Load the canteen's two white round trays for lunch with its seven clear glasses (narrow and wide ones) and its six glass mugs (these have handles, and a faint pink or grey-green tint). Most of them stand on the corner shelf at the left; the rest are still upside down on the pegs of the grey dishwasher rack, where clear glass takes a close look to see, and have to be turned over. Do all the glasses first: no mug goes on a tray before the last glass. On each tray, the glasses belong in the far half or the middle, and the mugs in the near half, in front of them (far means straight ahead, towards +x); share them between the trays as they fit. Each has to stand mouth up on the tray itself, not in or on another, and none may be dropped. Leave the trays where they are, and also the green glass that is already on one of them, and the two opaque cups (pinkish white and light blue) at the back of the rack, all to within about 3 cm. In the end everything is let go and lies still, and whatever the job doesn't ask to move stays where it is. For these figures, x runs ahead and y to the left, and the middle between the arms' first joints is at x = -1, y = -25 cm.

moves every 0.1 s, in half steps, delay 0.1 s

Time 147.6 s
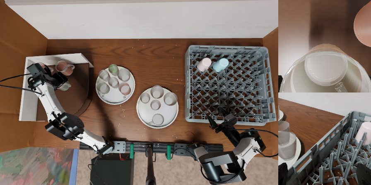C578 R581704268449525582585498553072 L361717312473593525569501572080

L498478505505500502486
L498478505505500502486
L498480505505500502486
L495456509506500504493
L491432514509500505493
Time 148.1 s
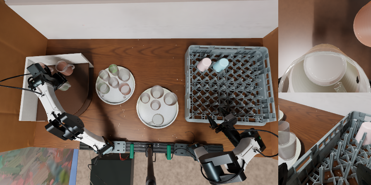C578 R581704268449525582585498553072 L361716312474593525569501572071

L496408512509500507493
L505404507507500506490
L548414485505502502490
L587424474505506502490
L634440457503512501490
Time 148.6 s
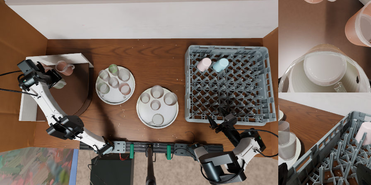C578 R581704268449525582585498553072 L363702311472592526569500573071

L669438458506518504490
L679450458508524503490
L675470458508526503490
L670488457505532502490
L668496456505536502490
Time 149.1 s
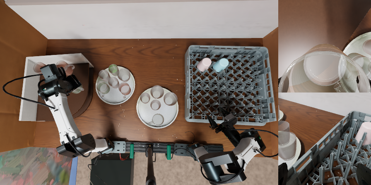C578 R581704268449525582585498553072 L397695302478593530580499560071

L666498457505540502490
L665500455505542502490
L663502456505546502490
L662504457504546500490
L661506455504548500490
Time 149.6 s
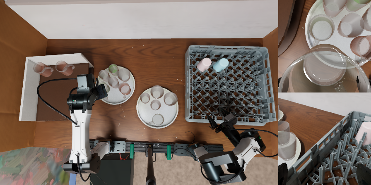C578 R581704268449525582585498553072 L435696294489592537595499531071

L661508455504548500490
L664510462503550501490
L667508472503550501490
L669508471503548501490
L671506470502548499490
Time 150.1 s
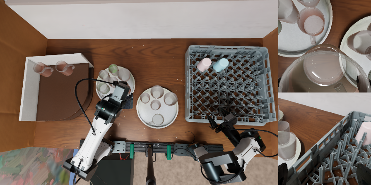C578 R581704268449525582585498553072 L472699285504593538600499491071

L672496467506546498490
L672494466507546497490
L672498461507544497490
L669502460506544498490
L661502461505538496490
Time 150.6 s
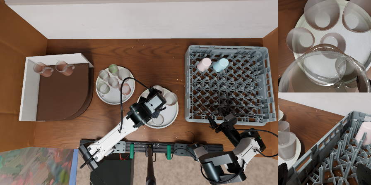C578 R581704268449525582585498553072 L509702276517593533590499457071

L652504465507534495490
L617520468504526499490
L588536471503522501490
L546546480501516504490
L520546485501512504490
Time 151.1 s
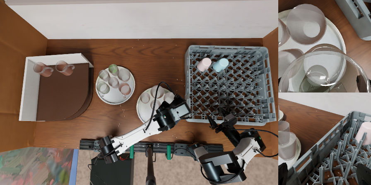C578 R581704268449525582585498553072 L534709269522593529580499441071

L503532486500510504490
L496522484499508507490
L501508487501508502490
L501508487501506502490
L501508487501506502490
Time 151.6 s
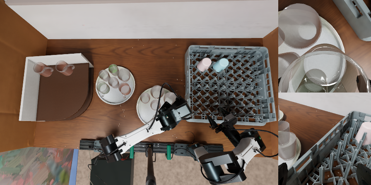C578 R581704268449525582585498553072 L535713269522593529579500439071

L501504487501506502490
L502502488
L501500493
hold
L500494500
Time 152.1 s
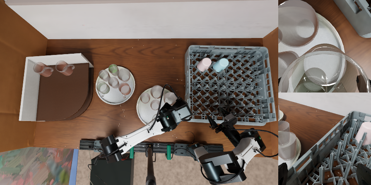C578 R581704268449525582585498553072 L535715267522593528578501437071

L500494500
L500494500
L500494500
L500494500
L500494500
L500494500
L501494502
L500510500498500501490
L499526498
L499562496
L496590495
L490600497496500506490
L489598500496500506490
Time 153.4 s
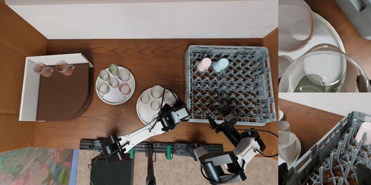C578 R581704268449525582585498553072 L536724267524593529577500436071

L490586502496500506490
L486578503495500509490
L486568503493498509490
L490564502493498509490
L492552501493500509490
